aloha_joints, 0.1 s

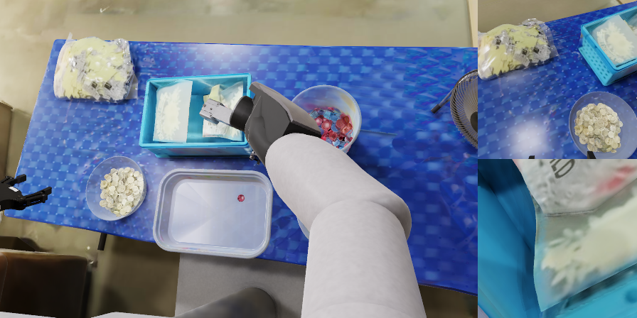R joints 39 2 -85 -30 28 40 21, 387 -60 10, 4 6 -100, 86 -50 0, 12. L joints 31 17 -34 -94 14 19 -57, 265 430 177, 53 -21 -82, -38 -93 -1, 70. Camera 150 -197 869, 24 22 -94, 6 -97 -22
[0.541, 0.303, -0.598, -1.647, 0.245, 0.338, -1.002, 1.00, 0.688, 0.041, -1.488, -0.529, 0.496, 0.700, 0.371, 0.16]

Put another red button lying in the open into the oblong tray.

[0.541, 0.303, -0.598, -1.647, 0.245, 0.338, -1.002, 1.00, 0.685, 0.037, -1.488, -0.526, 0.497, 0.702, 0.374, 0.00]
